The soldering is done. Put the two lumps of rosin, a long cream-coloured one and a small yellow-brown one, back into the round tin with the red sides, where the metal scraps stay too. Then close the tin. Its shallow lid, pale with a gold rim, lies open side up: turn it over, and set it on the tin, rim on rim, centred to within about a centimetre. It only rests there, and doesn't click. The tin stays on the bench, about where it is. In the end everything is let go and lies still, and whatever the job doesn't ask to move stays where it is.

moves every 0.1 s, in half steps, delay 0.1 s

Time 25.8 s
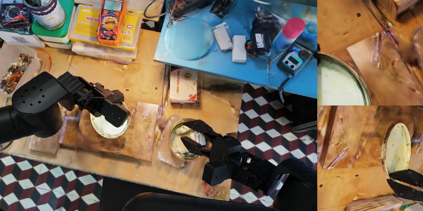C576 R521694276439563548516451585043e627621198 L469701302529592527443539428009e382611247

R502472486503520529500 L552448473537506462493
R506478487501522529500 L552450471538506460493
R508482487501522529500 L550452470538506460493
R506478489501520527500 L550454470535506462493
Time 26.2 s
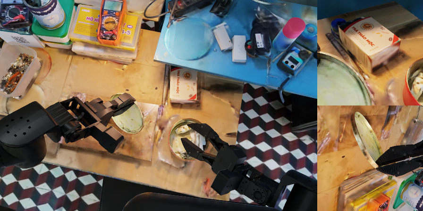C576 R521687274435547560540455580043e628618193 L480689300555567550458574448008e376605238

R506480489501520527500 L550454470535506462493
R504476490503522529500 L549454474537504462493
R504482489501520527500 L547460476535504462493
R504482489499518526500 L549458476535504462493
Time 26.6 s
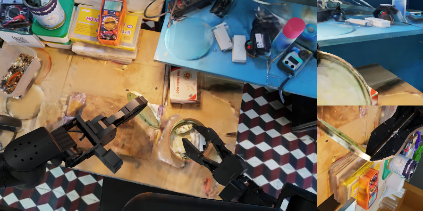C576 R522682273437533570560463571043e627619188 L491677295572531562482595474008e376607235

R503484492500516522500 L544464479535504465493e521564483
R501488494501514518500 L540466483532504469493e525568482
R499490494502510514500 L526478490523500476493
R501492494500506510500 L519482493515500482493
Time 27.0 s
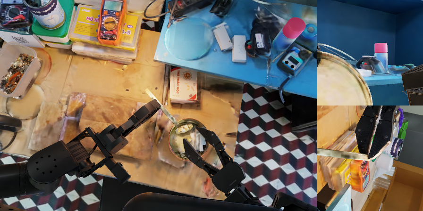C576 R523679272441523577572472563043e624621184 L500668291577496563506600499008e380619233

R500494498501504506500 L511492498508500491493
hold
hold
hold
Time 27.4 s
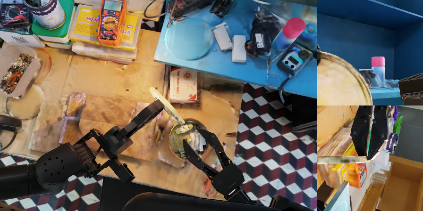C576 R523678271442521579575474562043e623623183 L502666291577488563512599504008e382623232

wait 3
R489502514500498498500
R476506530
R475504540502498498491
R477504539502498498491
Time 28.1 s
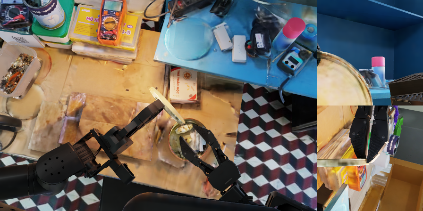C576 R520679274441521578573474563043e621625183 L502666291577488563512599504008e382623232

R482504531500500498488
R483504527500500500492
R489502516500500500466
R496500510500500500468
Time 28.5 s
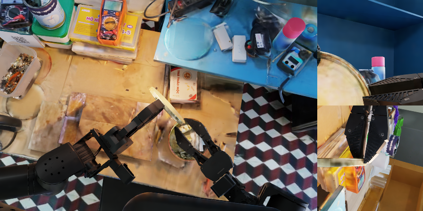C576 R516680280441521578573473563032e618630184 L502666291577488563512599504008e382623232

R500500502500500500479
R498500500500500500489
R498498500500500500489
R498498500500500500489
L500498500500500500518
L500498498500500500518
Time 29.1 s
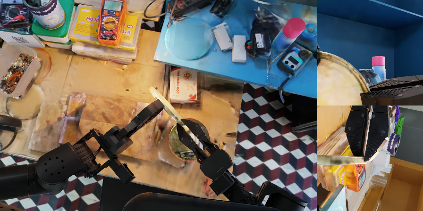C576 R516680281441521578573473563012e617631185 L502667291577489563512599504008e382623232

L500500498500500500514
L498502500500500500506
L478504484
L457508468
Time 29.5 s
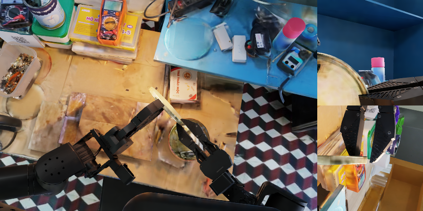C576 R516680281441521578573473563012e617631184 L501666290577488563512599504024e382622232

R510508492509496494490 L452524461487498502500
R519518485519490485490 L458534462477496502500
R537536474529486475490 L474536473461494501500
R548542468536484468490 L486538485449492503500
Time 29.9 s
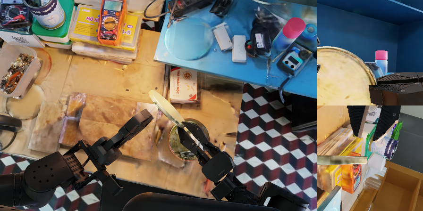C576 R518681278439517577568462563012e618630185 L493671284575496566512599493024e378616230

R553550465536482466490 L496532489447492501493
R553548465538482466490 L498532489447492501493
R555546467539482464490 L497538481453494500491
R555546467539482464490 L496538475460494499494
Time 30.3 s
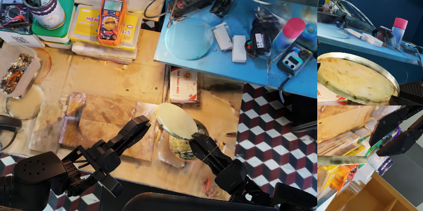C576 R527690270432511572547431555012e620628187 L491680281571523566512589456018e376611230

R554544471541482465490 L493550460459494501493
R552546471541482465490 L491552446461494501495
R544550479539484464490 L491554437461494501495
R537554486539488464490 L491556435461494501500
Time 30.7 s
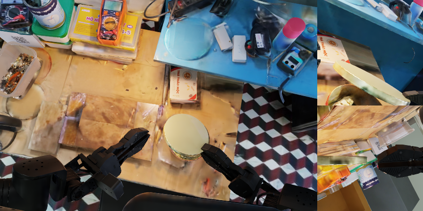C576 R536698263425508565520409535012e621627188 L490690272568542560515572433011e376610229

R521548494538492470490 L491556437463494502500
R511546498533496473490 L491556437463494502500
R506536503524500480490 L491548448469496503500
R504526503517500485490 L493538460475498502500
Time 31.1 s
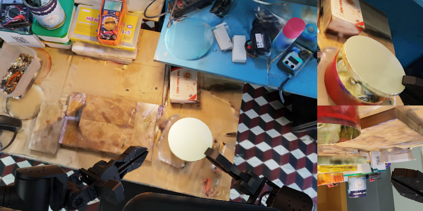C576 R539707261423508563499401513012e619630188 L489700261565556551518554418007e376611228

R504514503509500494490 L496520479487498502500e500504488
R504504503 L495508493e500502488
R502500502
R502500502
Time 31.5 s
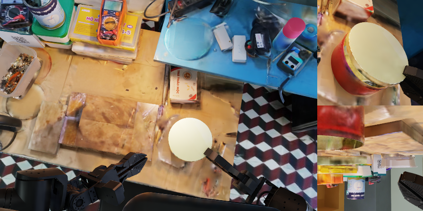C576 R540711261423508564494400505012e617632188 L488704256564561546519546413007e376612226

hold
hold
R504504503 L521502518
R504510503 L542504536
R502512502 L570500563
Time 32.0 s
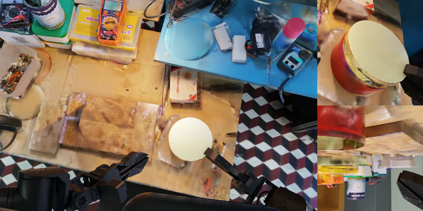C576 R540711261423508564493400505012e616633188 L490705258564562545518545413007e378615227

R502512502 L584502576
R504510503 L589502585
R502508502 L586506586
R502506502 L574508576
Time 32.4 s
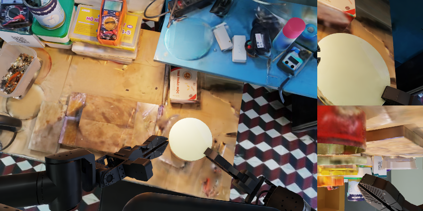C576 R540713261423508564493400505012e615634189 L507706271564562545518545412007e387630230

R500506502 L564510566e560558515
L530526536e536536500
L503540515
L484544499
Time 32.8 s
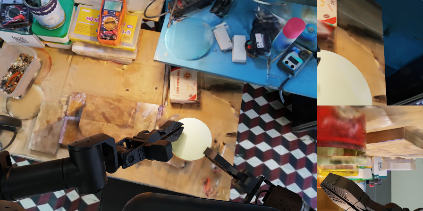C576 R540714262423508564493400505012e614635189 L518709282565561546519546413007e397641232

L483532495
L489518496
L492512499
R502498500500500500514 L492510499
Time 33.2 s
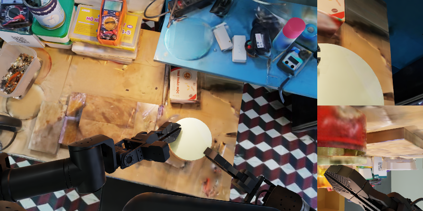C576 R540714262423508564493400505012e614635189 L517713281565560546519546413007e397641232

R502496500500500500506 L492510499
R505496497 L492510499
R509500494 L492510499
R517500487 L492510499
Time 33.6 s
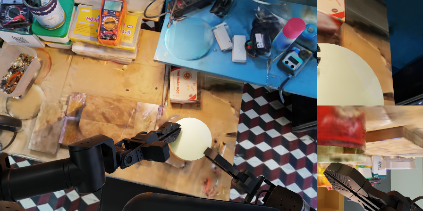C576 R540714261423508564494400505017e615635189 L517713281565560546519546413007e397641232

R523500484 L492510499
R525500484 L502496500
R522496488 L511484504
R516498493 L514484502
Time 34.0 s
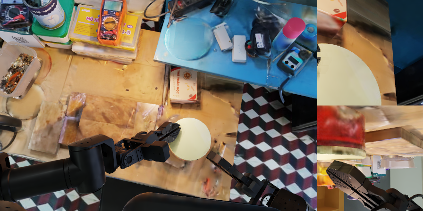C576 R543713258423508563494400505017e616633188 L516713281564562546519546413006e397641232

R507498497 L512486502
L506492501
R504500503 L506492501
R504500503 L506492501
R504500503 L504494503
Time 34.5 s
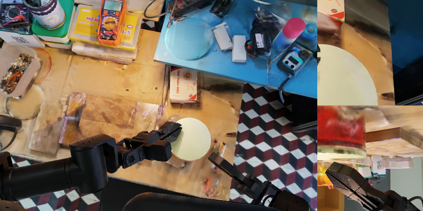C576 R544713257423508563494400505017e617632188 L517712281564562546518545413006e398641232

R504500501 L504496503
R504500501
R504500503
R504500503
R504500503
R504500503
R504500503
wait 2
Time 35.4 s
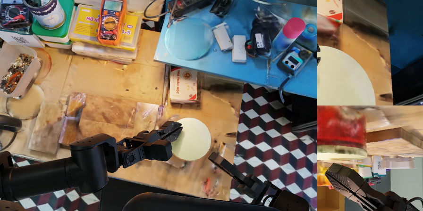C576 R544713258423508564494400505017e617632188 L518711282564562546519546413006e398641232

R507494495496500497510 L491480492
R510486492495500495510 L484458485
R515476486494500491524 L451462457500500500527
R515472482492500488520 L424476434500500498527
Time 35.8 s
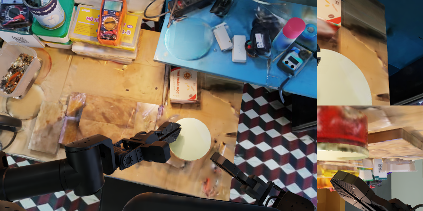C576 R546712257424511564492401507024e619630187 L516707281564562546518545413006e395639232

R518470481490498490529 L412492422498500502540
R516470480490498490521 L418490423498500502531
R513474484492500490524 L434490436498502500534
R509478483493500493516 L447496446498502502522
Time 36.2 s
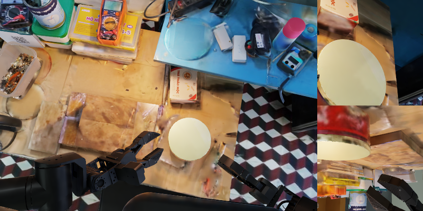C576 R550706255425522563483403514057e627617187 L499702266564561547519546413053e381623227

R504488489496498497510 L472498473498500502513
R501496494 L492500486
hold
hold
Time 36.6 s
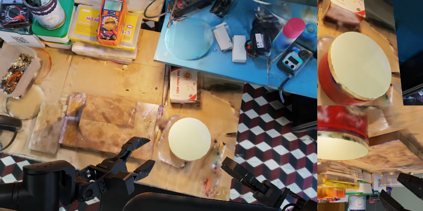C576 R550703253426525562481403516069e630612188 L494702262564562545519545413070e378617226

hold
hold
hold
hold
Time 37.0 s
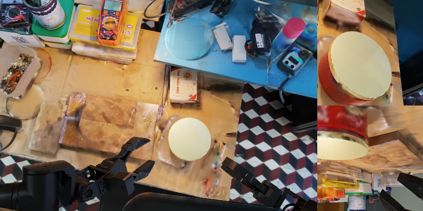C576 R550703253425525562481403516069e630612188 L494702261564562545519545413070e378616226

hold
hold
hold
hold
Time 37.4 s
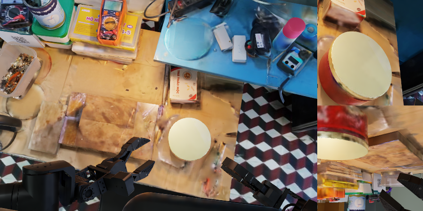C576 R550703253425525562481403516069e630612188 L494702261564562545519545413070e378616226

hold
hold
hold
hold
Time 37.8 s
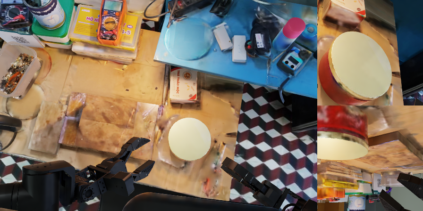C576 R550703253425525562481403516069e630612188 L494702261564562545519545413070e378616226

done
